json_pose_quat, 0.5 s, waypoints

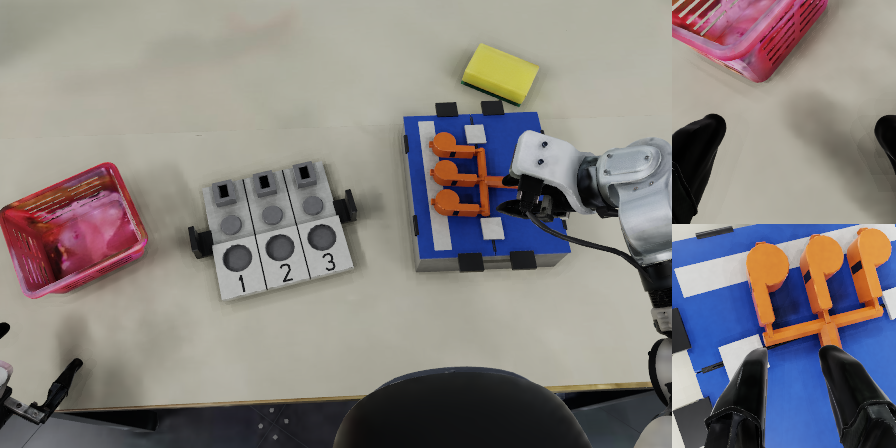R 367 -171 99, 31 53 -79, 93 -33 14, 31. L 215 403 47, 83 -28 -48, -44 -86 -25, 81. Camera 76 54 682, 41 -2 -91, -4 -100 0
{"right": {"position": [0.367, -0.171, 0.099], "rotation": [0.128, -0.760, -0.564, -0.297], "gripper": 0.031}, "left": {"position": [0.215, 0.403, 0.047], "rotation": [0.009, 0.819, -0.264, 0.509], "gripper": 0.081}}

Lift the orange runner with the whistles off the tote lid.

{"right": {"position": [0.400, -0.183, 0.102], "rotation": [0.062, -0.788, -0.565, -0.236]}}
